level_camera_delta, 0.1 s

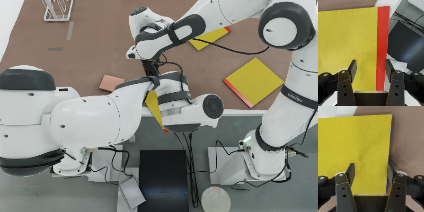R -25 903 528, 17 91 -37, -50 41 76, 55. L 72 906 383, -20 94 29, 49 35 -79, 55. Camera 926, -2 90 43, 100 2 0

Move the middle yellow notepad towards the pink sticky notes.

R502503503503498494501 L501502503507498502499
